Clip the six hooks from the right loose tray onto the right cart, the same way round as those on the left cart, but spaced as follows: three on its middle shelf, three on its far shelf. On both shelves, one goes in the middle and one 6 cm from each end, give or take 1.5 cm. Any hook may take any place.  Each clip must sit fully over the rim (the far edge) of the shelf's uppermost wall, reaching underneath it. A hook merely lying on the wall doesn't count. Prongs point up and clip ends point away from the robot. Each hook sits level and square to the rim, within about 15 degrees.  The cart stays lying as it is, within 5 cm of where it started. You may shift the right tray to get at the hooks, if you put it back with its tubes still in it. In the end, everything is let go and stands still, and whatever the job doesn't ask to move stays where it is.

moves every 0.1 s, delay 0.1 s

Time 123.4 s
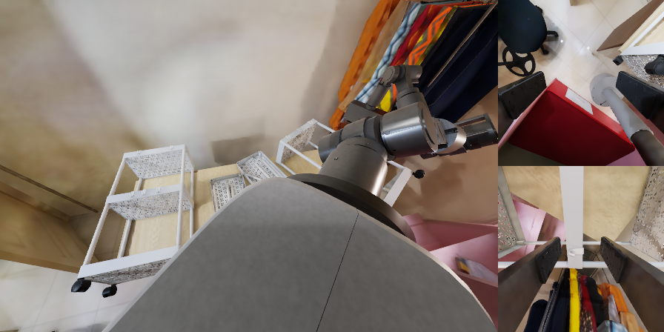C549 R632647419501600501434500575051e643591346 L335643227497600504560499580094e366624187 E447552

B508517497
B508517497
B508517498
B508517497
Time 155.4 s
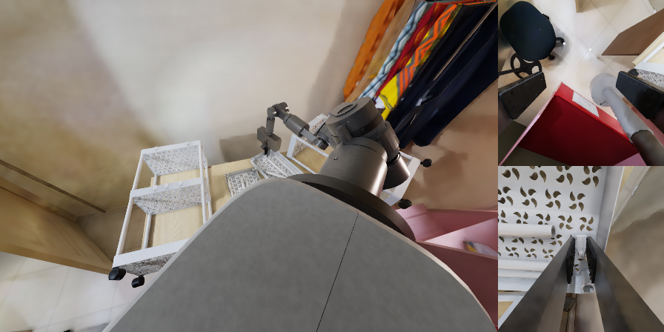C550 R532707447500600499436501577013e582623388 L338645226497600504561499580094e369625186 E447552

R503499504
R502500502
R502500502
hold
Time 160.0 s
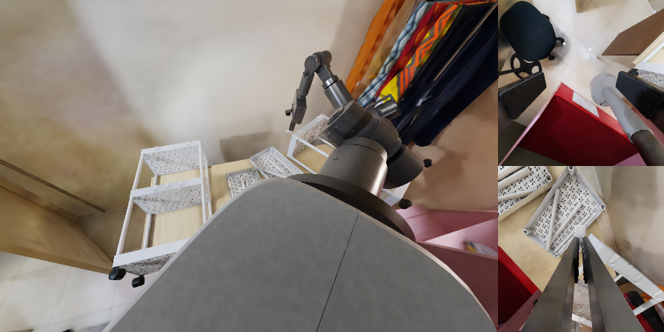C550 R564643431494600503526499597003e617600383 L338645226497600504561499579094e369625186 E447552

R538501485499512500500e532489473
R553501480499519501500
R563504476499522500500
R561504475499522501500
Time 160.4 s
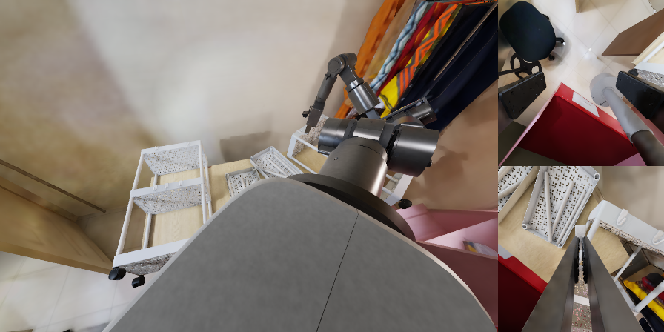C550 R584643424494600505547499588003e630599368 L338645226497600504561499579094e369625186 E447552

R561503476499522501500
R559505477499518501500
R558508477500513501500e510518461
R545518480500507500500e506517464
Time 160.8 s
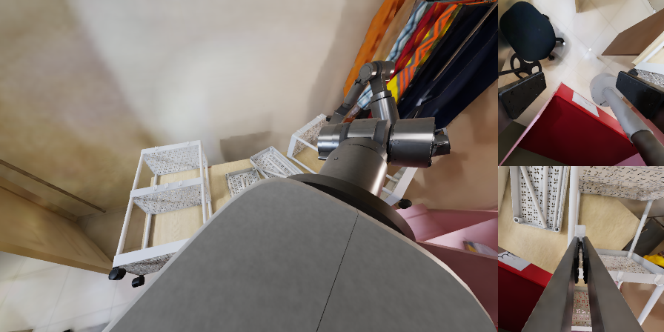C551 R609644414494600506569500572003e635608351 L338645226497600504561499579094e369625186 E447552

R533527483
R520527489
R511524493
R505516495
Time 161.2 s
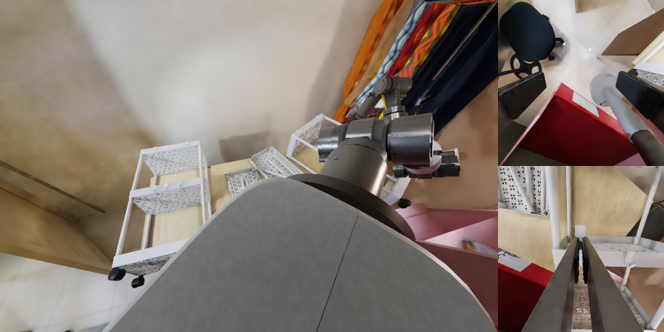C551 R619655408494600506571500571003e637614339 L338645226497600504561499579094e369625186 E447552

R503510497
R501505499
hold
hold
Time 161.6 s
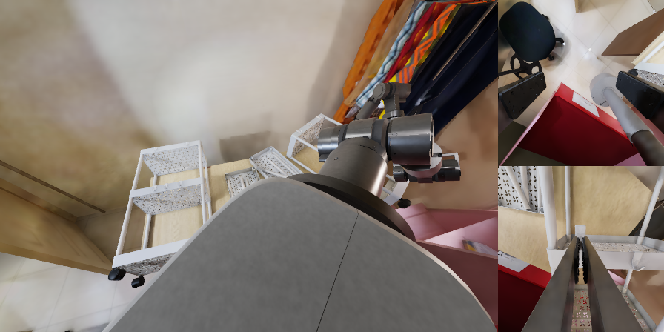C551 R619657407494600506571500571003e636615337 L338645226497600504561499579094e369625186 E447552

hold
R502502497
R504504494
R505504493
R506503494
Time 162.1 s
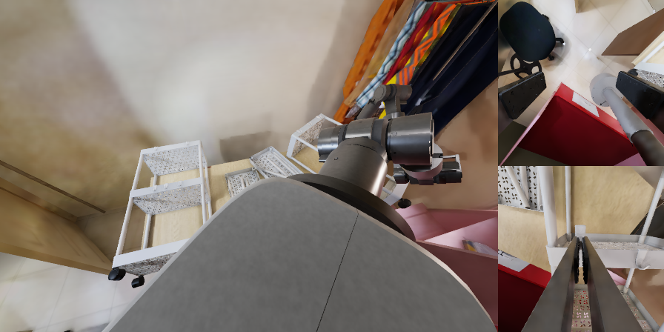C551 R621659405494600505571500571003e637616335 L338645226497600504561499579094e369625186 E447552

R504502495
R503501496
R502501498
hold
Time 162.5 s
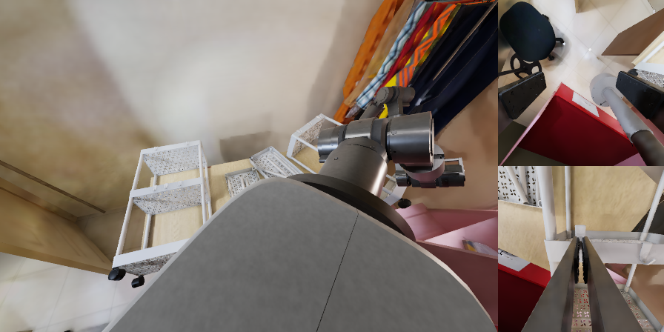C551 R622659404494600505571500571003e637616333 L338645226497600504561499579094e369625186 E447552

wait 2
R500499499
R501499498
R502500498
R502501498
R502501497
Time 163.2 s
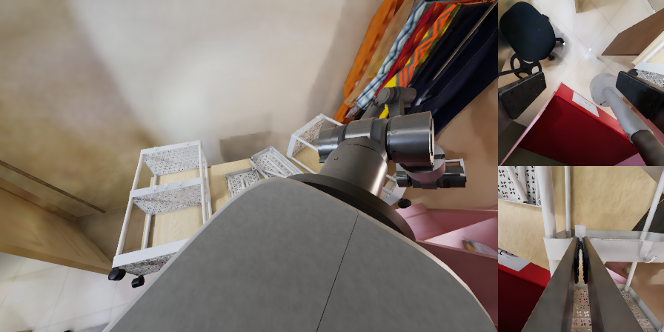C551 R623659403494600505571500571003e637616332 L338645226497600504561499579094e369625186 E447552

R503500497
R503500497
R503501497
R502501497
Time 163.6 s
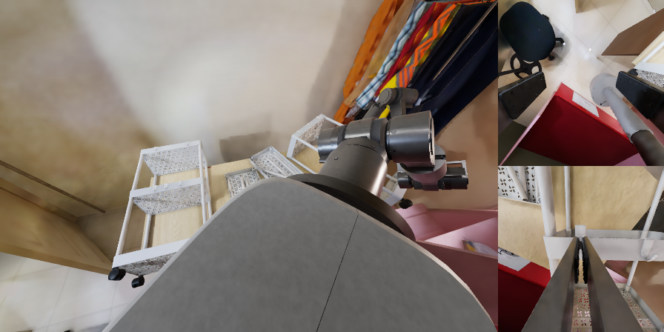C551 R624660402494600506571500571003e637616330 L338645226497600504561499579094e369625186 E447552

R502501497
R502500498
hold
hold
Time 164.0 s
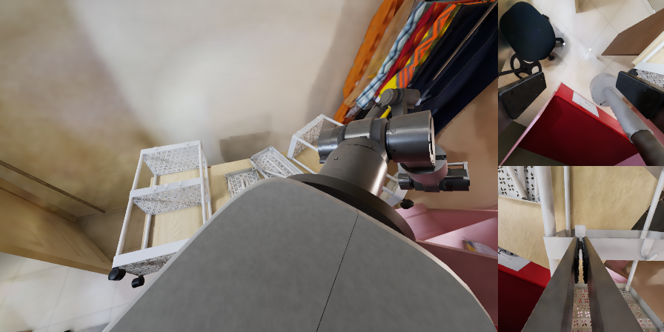C551 R624660401494600506571500571003e637616330 L338645226497600504561499579094e369625186 E447552

hold
R498499501
R497498502
R497498503
R497499503
R500500500
R503501497
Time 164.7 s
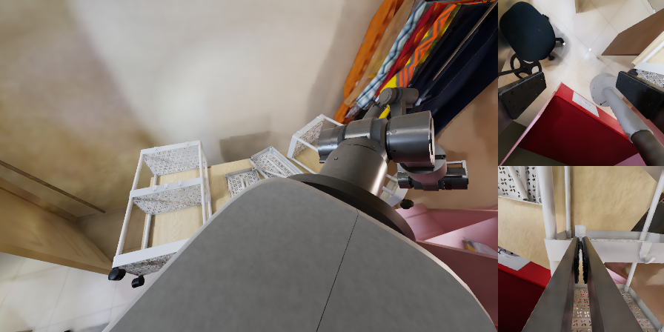C551 R623659402494600506570500571003e637616330 L338645226497600504561499579094e369625186 E447552

R503501497
R503500497
R503500497
R503500498
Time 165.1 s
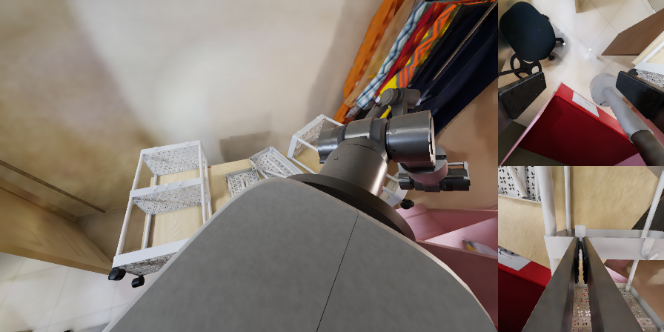C551 R625659401494600506571500571003e638616329 L338645226497600504561499579094e369625186 E447552

R502500499
hold
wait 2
R500500500500499500514
R500500500500500500512
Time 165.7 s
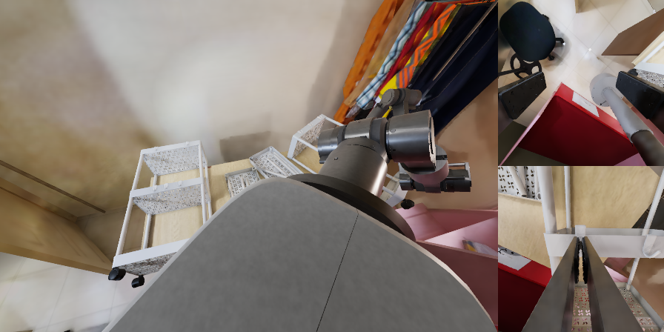C551 R625659400494600505570500571011e638616329 L338645226497600504561499579094e369625186 E447552

hold
hold
hold
hold
R500501500500482499540
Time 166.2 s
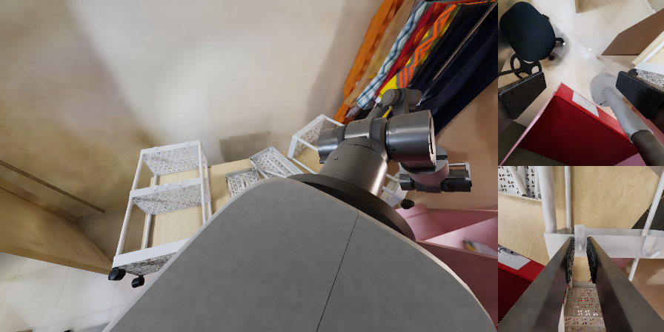C551 R625659400494600505570500571015e639614328 L338645226497600504561499579094e369625186 E447552

R500501500500464498540
R500501500500454497527
R500502500500448496506
R500502499500447496500
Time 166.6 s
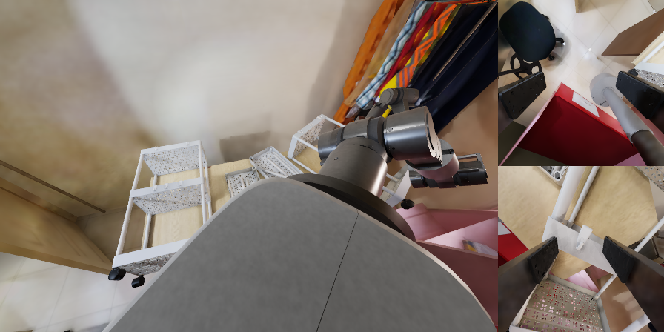C551 R625660400495600502510498599061e643607328 L338645226497600504561499579094e369625186 E447552

R501501499500447496500
R501501500500448496500
R500502500500448496500
R500507500500472498500
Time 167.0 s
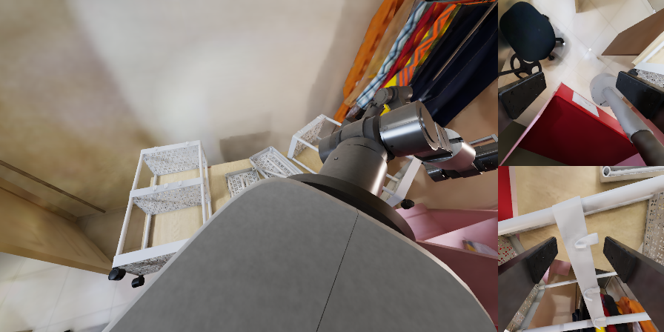C551 R626661400500600500434500575061e648599328 L338645226497600504561499579094e369625186 E447552

R501513500500496499500
R500509500500500500495e497508499
R500503500500500500495e497506500
R499500501500500500494
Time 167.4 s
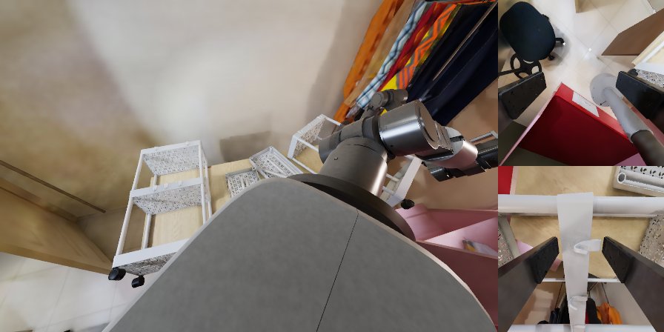C551 R626664400501600500430500572056e648598328 L338645226497600504561499579094e369625186 E447552

R499500501500500500494
R499500501500501500494
R499500501500501500494
R498500501500501500494
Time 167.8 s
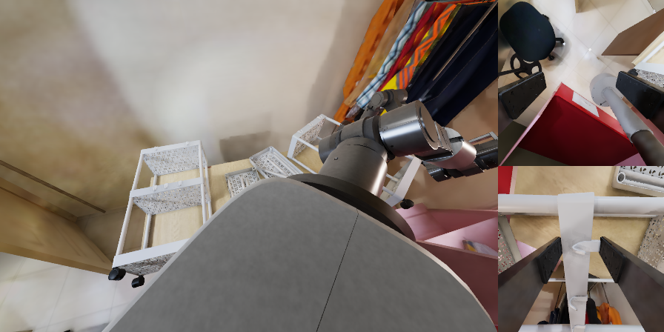C551 R625664401501600500430500572046e648599328 L338645226497600504561499579094e369625186 E447552

R498500502500501500494
R498500502500500500494
R498500502500501500494
R499500501500501500494
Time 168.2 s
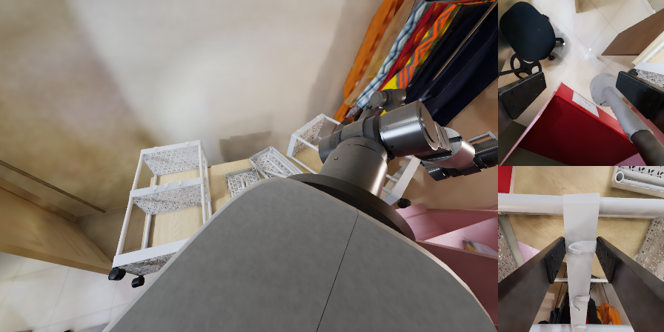C551 R625664402501600500431500572038e648599329 L338645226497600504561499579094e369625186 E447552

R500500500500500500494
R500500500500500500495
R500500500500500500495
R500500500500500500514
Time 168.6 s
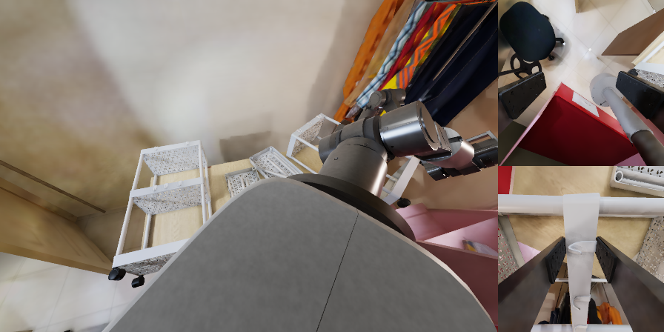C551 R624664402501600500431500573038e648599329 L338645226497600504561499579094e369625186 E447552

R500500500500500500513
hold
hold
hold
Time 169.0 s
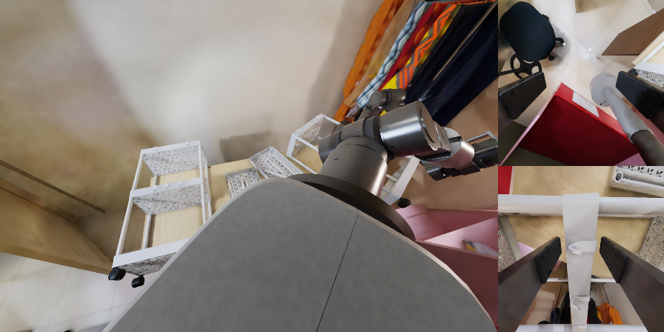C551 R624664402501600500431500573051e648598330 L338645226497600504561499579094e369625186 E447552

hold
R500494500
R500488500
R496478497
R493470493
R499469501
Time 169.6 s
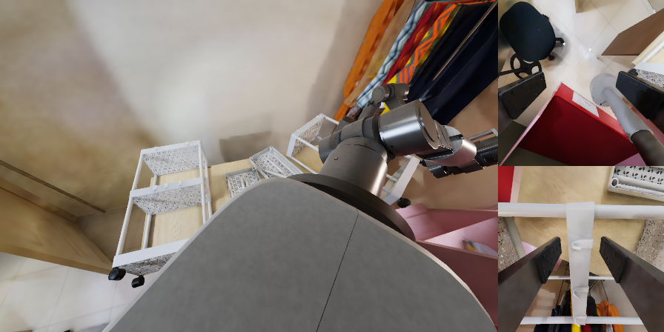C551 R623656400501600500431500573051e649595331 L338645226497600504561499580094e369625186 E447552

R507470510
R511465514
R511458517
R509465515
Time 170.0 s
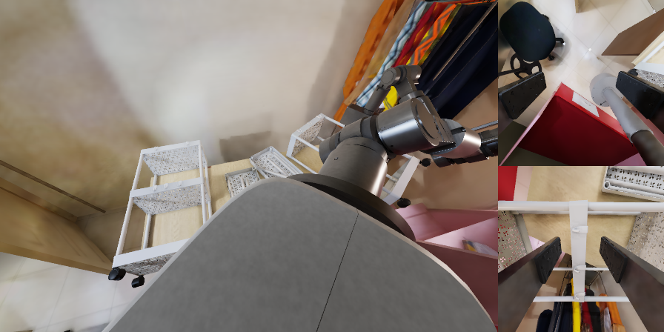C551 R627640406501600500432500573051e650589337 L338645226497600504561499579094e369625186 E447552

R507474511
R504483507
R503489505e498498508
R501495502e498502505
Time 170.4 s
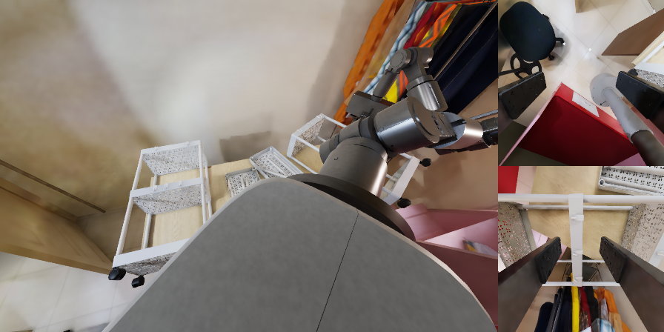C551 R629632409501600500432500573051e650584342 L338645226497600504561499580094e369625186 E447552

hold
hold
hold
hold
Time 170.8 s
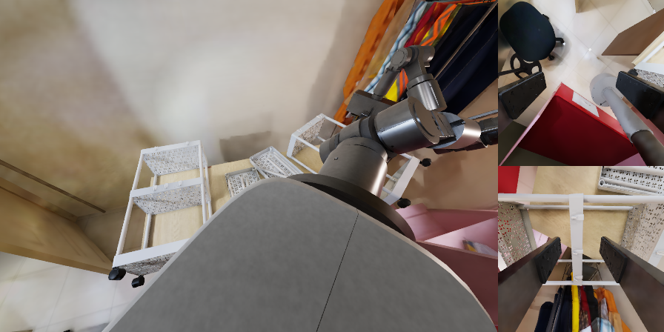C551 R629632409501600500432500573051e650584342 L338645226497600504561499580094e369625186 E447552

hold
hold
hold
hold
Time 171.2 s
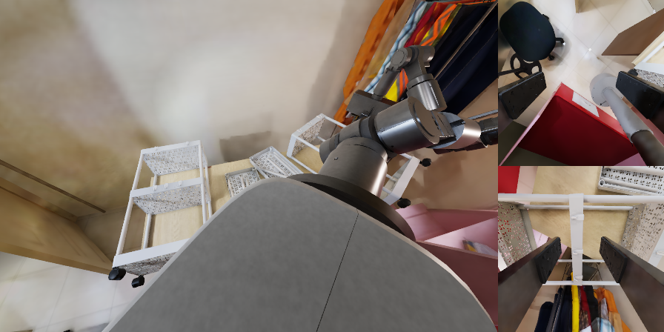C551 R629632409501600500432500573051e650584342 L338645226497600504561499580094e369625186 E447552

hold
hold
hold
hold
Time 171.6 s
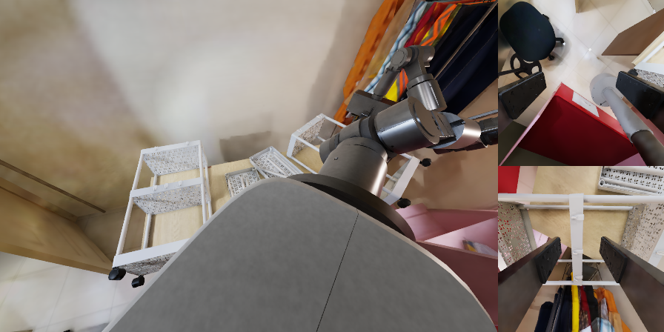C551 R629632409501600500432500573051e650584342 L338645226497600504561499580094e369625186 E447552

hold
hold
hold
hold
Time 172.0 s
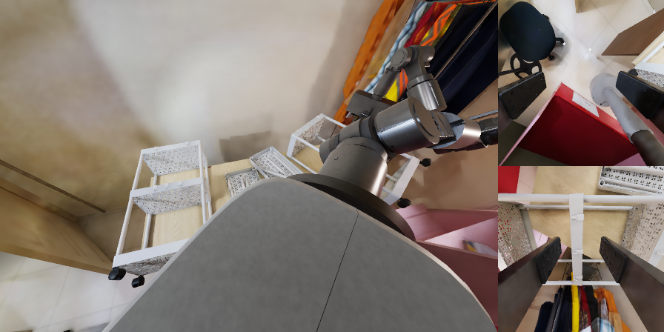C551 R629632409501600500432500573051e650584342 L338645226497600504561499580094e369625186 E447552

done
